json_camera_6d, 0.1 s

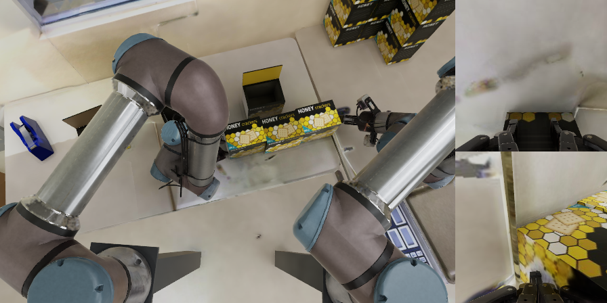R 416 -129 1192, -64 -16 75, -76 0 -65, 0. L -13 -14 1182, 51 14 85, -25 -92 30, 43. Camera 1160, -3 -30 -95
{"right": {"position": [0.416, -0.129, 1.192], "rotation": [-0.109, 0.987, 0.122, -0.762, -0.005, -0.648], "gripper": 0.000}, "left": {"position": [-0.013, -0.014, 1.182], "rotation": [-0.827, 0.362, 0.431, -0.248, -0.921, 0.299], "gripper": 0.043}}

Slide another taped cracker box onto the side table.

{"right": {"position": [0.411, -0.133, 1.176], "rotation": [-0.110, 0.987, 0.119, -0.759, -0.006, -0.651], "gripper": 0.000}, "left": {"position": [-0.010, -0.018, 1.180], "rotation": [-0.824, 0.359, 0.438, -0.247, -0.924, 0.293], "gripper": 0.044}}
